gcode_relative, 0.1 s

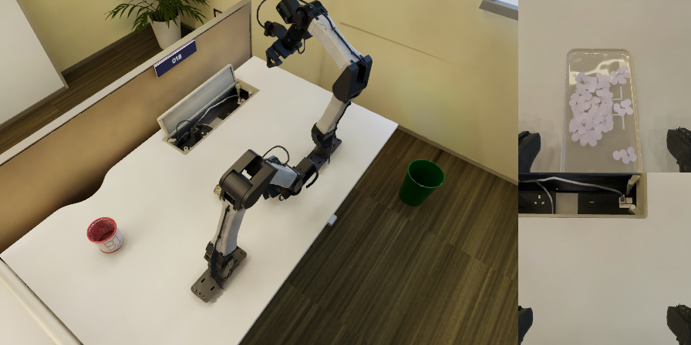R 273 -355 316, 48 1 -88, 0 -100 -1, 81. L 75 -62 31, 66 -26 -71, -33 -94 3, 75. Camera -343 553 1095, 36 -47 -81, -79 -61 0

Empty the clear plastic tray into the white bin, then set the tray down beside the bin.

T2 G91 G1 X0.0 Y0.2 Z-2.3 A0.5 B0.0 C0.2 S75.8
